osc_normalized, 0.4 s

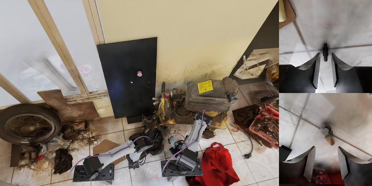R 155 -304 82, 24 20 -95, 63 -78 -1, 51. L 99 41 15, 16 1 -99, 1 -100 -1, 24. Camera -148 -25 1443, 54 -1 -84, -5 -100 -2

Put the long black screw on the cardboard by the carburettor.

[0.000, 0.000, 0.000, 0.000, 0.000, 0.000, -0.18, 0.067, -0.120, 0.099, -0.059, -0.035, -0.003, 1.00]
